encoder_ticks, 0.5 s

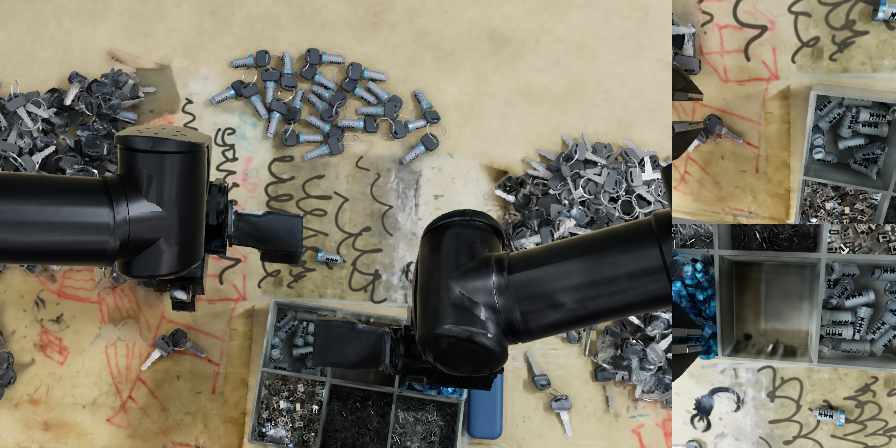R joints -87 -25 116 -120 -99 66 -39, 298 -83 68, 24 0 -97, 97 -3 24, 6. L joints -93 38 -119 -114 48 67 -45, 328 200 86, -28 9 -96, -96 -4 28, 16. Camera 154 14 1073, 26 1 -96, 5 -100 0
1059,1768,3362,684,924,2796,1602,6,987,2483,691,755,2598,2808,1541,16

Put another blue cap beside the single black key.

1034,1767,3352,675,874,2806,1560,0,987,2483,691,755,2598,2808,1541,16
